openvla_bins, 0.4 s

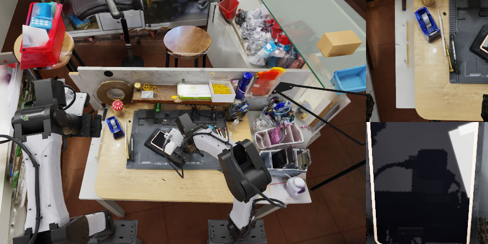R -5 131 983, -26 36 90, 54 -71 44, 93. L -311 14 710, -2 7 100, 100 4 2, 94. Camera 932, 2 -52 -85

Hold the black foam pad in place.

126 103 95 153 116 136 255 128 128 128 128 128 128 255
